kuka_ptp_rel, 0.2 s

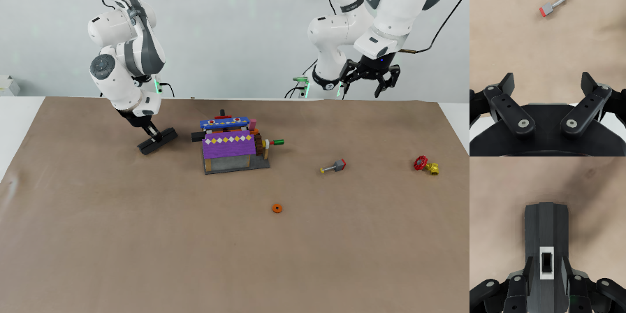R joints 38 -11 -26 -150 13 135 -125, 373 -275 39, -17 20 -97, 77 64 0, 34. L joints 1 -32 -9 -136 -5 105 8, 386 369 252, 0 0 -100, -17 -98 0, 88. Camera 1073 -34 853, -60 3 -80, 2 100 3

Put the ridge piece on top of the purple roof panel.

R: PTP_REL {A1 0.03, A2 0.07, A3 0.00, A4 -0.07, A5 0.07, A6 0.13, A7 -0.06}
R: GRIP(34.1)
